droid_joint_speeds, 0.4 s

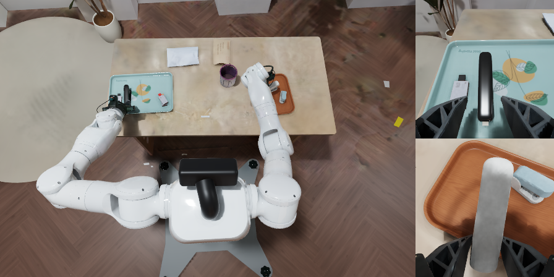R joints -43 -76 62 -54 94 18 -85, 567 -281 50, 21 -36 -91, -85 -53 1, 30. L joints 59 -14 -30 -92 -88 12 17, 502 424 76, 74 4 -67, 5 -100 0, 40. Camera -39 -3 1189, 30 0 -95, -1 -100 -1

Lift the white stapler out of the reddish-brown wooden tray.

[0.89, 0.23, -2.38, -0.33, 1.94, -1.98, -0.13, 0.78, 0.00, 0.00, 0.00, 0.00, 0.00, 0.00, 0.00, 0.50]
